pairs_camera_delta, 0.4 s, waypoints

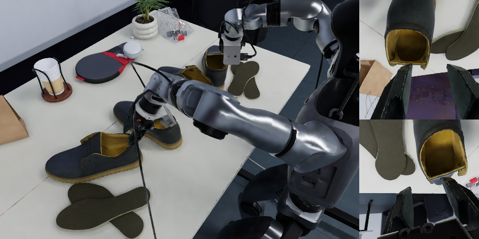R 167 -229 939, 7 28 96, -100 -3 8, 39. L -127 41 693, -54 68 50, 36 72 -59, 39. Camera 662, 0 -69 -72

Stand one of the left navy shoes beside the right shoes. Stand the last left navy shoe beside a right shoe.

R: position x=+2 y=+15 z=+53 rotation rx=-0.5 ry=-0.5 rz=-0.1 grip=-1 | L: position x=-39 y=+43 z=+15 rotation rx=-1.1 ry=-3.5 rz=-2.6 grip=+1
